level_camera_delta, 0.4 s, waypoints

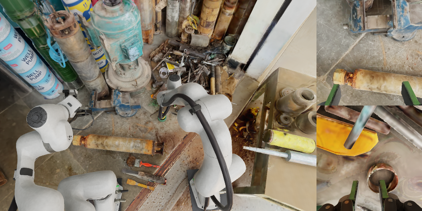R 87 1184 652, 0 100 -1, 99 0 16, 29. L -422 810 404, -4 87 48, 100 1 7, 85. Camera 1213, -1 88 48, 100 2 0

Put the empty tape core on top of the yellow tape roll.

R499509507501500500499 L500500500500500500501
